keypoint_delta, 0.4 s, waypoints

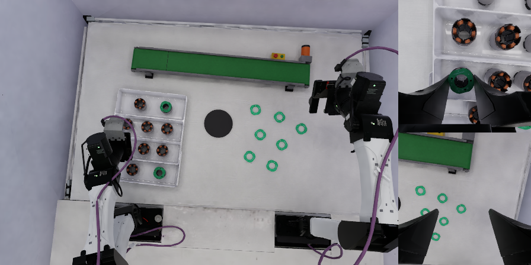R 397 855 239, -1 78 63, 100 -2 4, 93. L -275 1006 111, 2 78 62, 100 0 -3, 42. Camera 1064, 0 99 15, 100 0 0

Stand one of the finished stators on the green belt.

R500500500 L501446498458497505543497503
